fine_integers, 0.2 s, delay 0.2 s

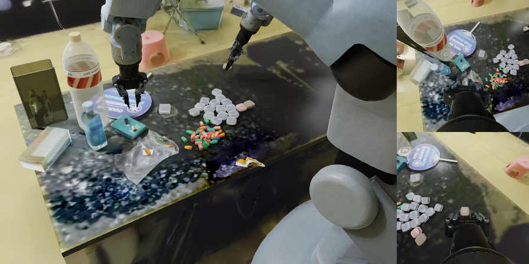R 686 -307 59, 32 19 -93, 55 -84 2, 35. L 604 213 162, 21 -12 -97, -49 -87 0, 21. Camera -129 682 762, 54 -55 -64, -71 -71 1
68616,-30710,5854,-28727,-8621,-5603,3481,60367,21344,16207,29604,-7810,3615,2087

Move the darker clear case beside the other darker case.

61946,-29348,6464,-29372,-6764,-5699,2912,60360,21370,16188,29595,-7820,3626,2122
